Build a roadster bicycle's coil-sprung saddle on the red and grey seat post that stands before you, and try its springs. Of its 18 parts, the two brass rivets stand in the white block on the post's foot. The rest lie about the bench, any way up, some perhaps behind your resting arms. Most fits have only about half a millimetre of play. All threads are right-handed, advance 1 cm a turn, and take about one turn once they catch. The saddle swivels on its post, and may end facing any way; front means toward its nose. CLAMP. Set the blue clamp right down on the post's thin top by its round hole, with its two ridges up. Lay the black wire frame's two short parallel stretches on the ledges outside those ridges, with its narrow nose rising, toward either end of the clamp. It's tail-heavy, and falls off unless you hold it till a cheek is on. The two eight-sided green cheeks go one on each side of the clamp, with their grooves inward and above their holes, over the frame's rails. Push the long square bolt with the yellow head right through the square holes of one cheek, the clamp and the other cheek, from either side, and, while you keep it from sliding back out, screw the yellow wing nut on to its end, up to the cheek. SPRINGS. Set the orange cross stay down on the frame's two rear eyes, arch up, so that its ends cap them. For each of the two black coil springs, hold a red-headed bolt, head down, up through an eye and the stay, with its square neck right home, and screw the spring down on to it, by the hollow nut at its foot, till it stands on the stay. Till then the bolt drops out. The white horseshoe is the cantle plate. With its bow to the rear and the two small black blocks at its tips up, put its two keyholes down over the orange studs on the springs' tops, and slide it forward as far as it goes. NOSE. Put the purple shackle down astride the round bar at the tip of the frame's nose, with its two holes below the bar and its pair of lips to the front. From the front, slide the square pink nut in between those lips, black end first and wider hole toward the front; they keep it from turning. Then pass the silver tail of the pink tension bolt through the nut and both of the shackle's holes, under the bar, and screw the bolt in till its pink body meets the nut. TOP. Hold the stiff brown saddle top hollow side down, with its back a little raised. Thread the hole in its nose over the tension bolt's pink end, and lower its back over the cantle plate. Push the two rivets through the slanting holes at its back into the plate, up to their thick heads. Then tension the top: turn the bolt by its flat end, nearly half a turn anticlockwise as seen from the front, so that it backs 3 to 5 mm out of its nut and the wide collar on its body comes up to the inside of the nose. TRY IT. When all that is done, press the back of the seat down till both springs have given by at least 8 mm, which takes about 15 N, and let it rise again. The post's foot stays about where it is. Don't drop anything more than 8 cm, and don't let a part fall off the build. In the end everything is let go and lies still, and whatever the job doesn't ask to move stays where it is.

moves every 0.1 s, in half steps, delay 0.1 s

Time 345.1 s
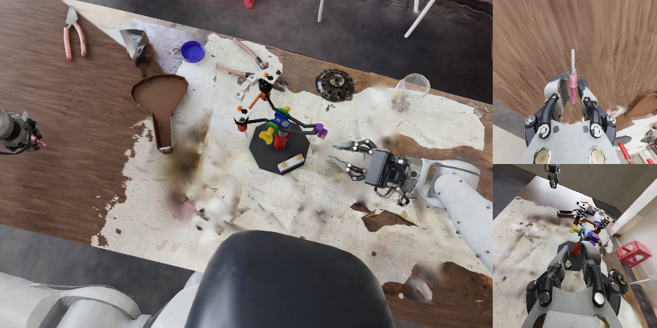C571 R548658311409517538529461588022e626628213 L349698336489597520549488586016e373625247

R493498495510492492500 L559486500509504486490
R493498495510492492500 L566482504513504483490e495576475
R490498490514486487500 L568482492511502485490
R488494492515484486500 L576488484510502481490
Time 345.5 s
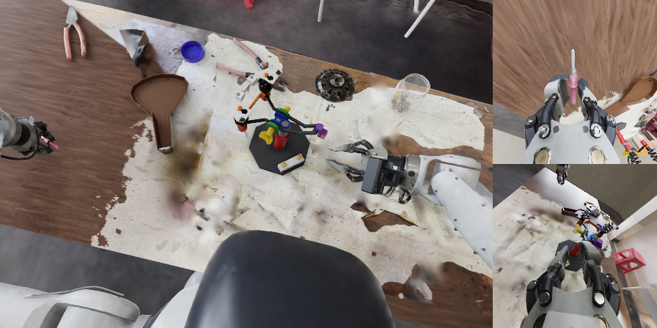C571 R547659309408522531518452586022e625627215 L362696334499597526549478584016e369639239

R493496497509492492500 L547492488504502491490
R493498495509492492500 L541498483503500495490
R490498492514486489500 L559500477504500491490
R488494490515484486500 L571500470504502489490e494458462
